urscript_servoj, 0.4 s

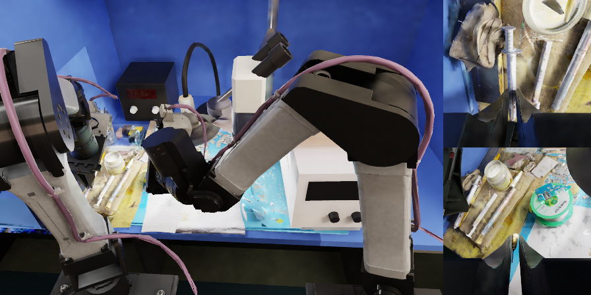R joints 70 106 50 35 30 35, 225 204 91, 74 59 -32, 47 -80 -38, 8. L joints 25 81 45 -32 -2 23, 240 363 48, 32 19 -93, 7 -98 -18, 7. Camera -246 -7 557, 77 9 -63, 8 -100 -4
servoj([1.2277, 1.8573, 0.8711, 0.6078, 0.5236, 0.6093]) # right
rq_move(232) # right
servoj([0.4314, 1.4217, 0.7839, -0.5520, -0.0402, 0.4024]) # left
rq_move(233) # left

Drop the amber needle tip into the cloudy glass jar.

servoj([1.1655, 1.9443, 1.1477, 0.3122, 0.3212, 0.4225]) # right
rq_move(255) # right
servoj([0.4279, 1.5193, 0.7735, -0.5097, -0.0179, 0.4573]) # left
rq_move(255) # left
